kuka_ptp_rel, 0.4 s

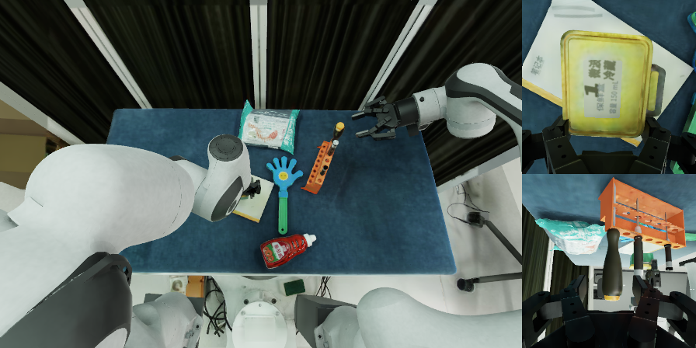R joints -69 60 61 -99 9 108 19, 583 -264 176, -12 89 -45, -99 -15 -2, 52. L joints -35 4 11 -157 -3 161 -79, 361 89 72, 0 -1 -100, 21 -98 1, 67. Camera 118 6 872, 38 2 -93, 7 -100 0

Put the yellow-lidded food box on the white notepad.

R: GRIP(52.1)
L: PTP_REL {A1 0.58, A2 3.24, A3 -1.06, A4 0.50, A5 -2.10, A6 2.63, A7 1.52}
L: GRIP(27.0)
